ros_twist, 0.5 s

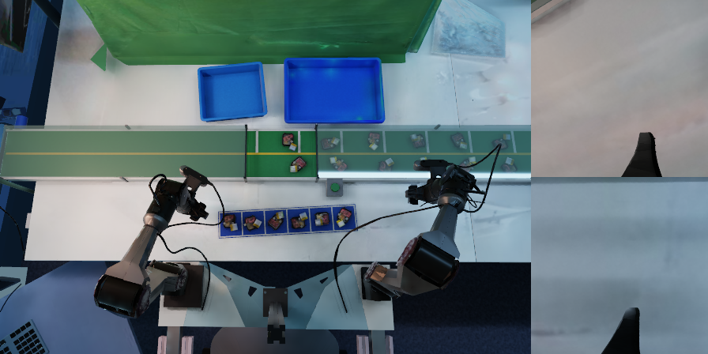R 236 -435 95, -2 0 -100, 2 -100 -1, 68. L 193 251 107, -1 0 -100, -48 -88 0, 52. Camera 13 2 1231, 24 3 -97, 2 -100 -2

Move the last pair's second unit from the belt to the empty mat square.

finished: true
